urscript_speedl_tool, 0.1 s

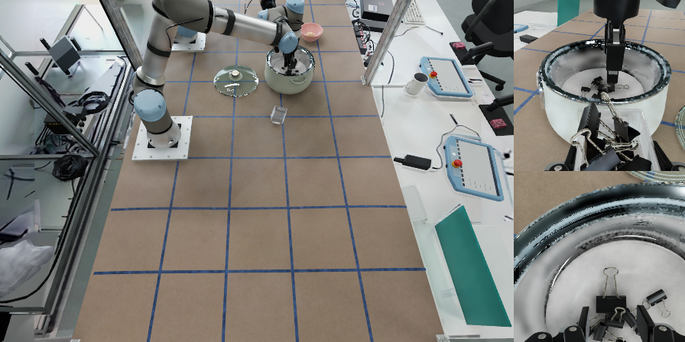R 152 916 1099, 0 100 0, -27 0 96, 46. L 99 867 1309, 27 46 -85, -95 0 -30, 64. Camera 1015, 0 88 48, 100 0 0

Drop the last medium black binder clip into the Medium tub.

speedl(in_tool([0.001, -0.001, 0.033, 0.00, 0.00, 0.00]), a=5) # right
rq_move(121) # right
speedl(in_tool([0.000, 0.000, 0.000, 0.00, 0.00, 0.00]), a=5) # left
rq_move(185) # left
